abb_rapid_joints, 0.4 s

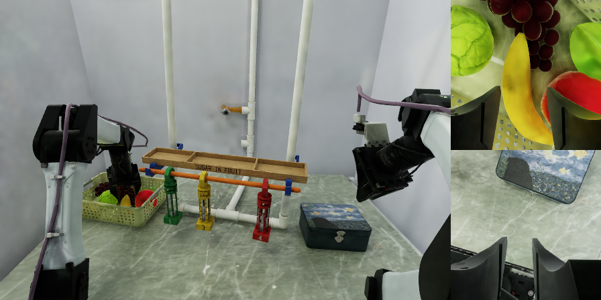R joints -21 48 65 -71 -24 -29, 181 -316 233, 65 19 -74, 29 -96 1, 25. L joints 5 117 90 -42 -6 -19, 438 363 58, 35 15 -93, 44 -90 2, 49. Camera -321 -11 520, 94 3 -35, 3 -100 0
T_ROB_R: MoveAbsJ [-20.8,48.0,64.6,-71.3,-24.1,-29.4], vmax, fine, tool0;
T_ROB_R: g_MoveTo 25.0;
T_ROB_L: MoveAbsJ [4.9,117.4,90.1,-42.4,-6.5,-18.9], vmax, fine, tool0;
T_ROB_L: g_MoveTo 49.0;

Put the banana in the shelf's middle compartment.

T_ROB_R: g_MoveTo 25.3;
T_ROB_L: MoveAbsJ [5.3,121.3,90.2,-40.4,-7.4,-19.2], vmax, fine, tool0;
T_ROB_L: g_MoveTo 48.3;
